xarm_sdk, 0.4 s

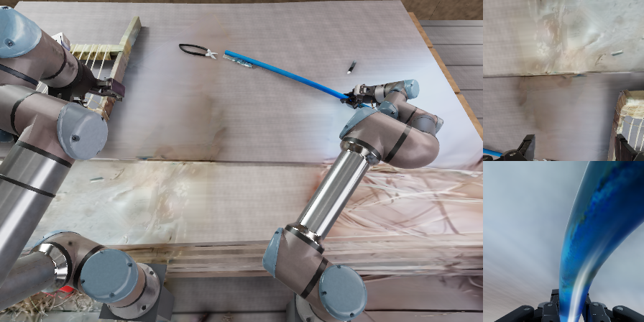R 904 -475 69, 46 59 -66, -86 47 -19, 26. L 377 340 526, 47 0 -88, -1 100 0, 88. Camera -140 -29 1063, 55 2 -84, 6 -100 2
right.set_servo_cartesian([903.8, -474.6, 69.1, -164.0, 46.4, -106.6])
right.set_gripper_position(254)
left.set_servo_cartesian([376.6, 340.1, 525.7, -180.0, 28.2, -179.7])
left.set_gripper_position(850)

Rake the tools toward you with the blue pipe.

right.set_servo_cartesian([857.1, -494.2, 70.7, -164.3, 45.8, -97.9])
right.set_gripper_position(0)
